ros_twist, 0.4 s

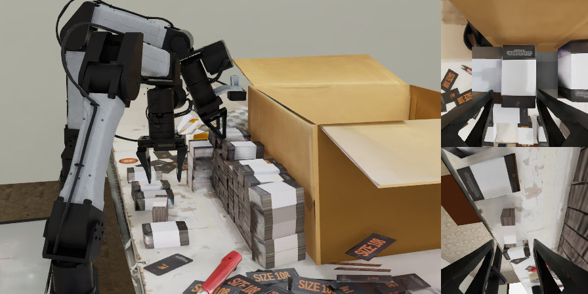R 198 38 102, 1 -11 -99, 97 -22 3, 63. L 365 219 156, 40 4 -91, -1 -100 -4, 68. Camera 34 -1218 508, 22 94 -26, 97 -23 0

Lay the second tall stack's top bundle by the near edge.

right_twist: {linear: {x: 0.000, y: 0.001, z: 0.000}, angular: {x: 0.00, y: -0.01, z: -0.01}}
right_gripper: {position: 0.062}
left_twist: {linear: {x: -0.002, y: 0.000, z: -0.001}, angular: {x: -0.01, y: 0.00, z: 0.00}}
left_gripper: {position: 0.069}
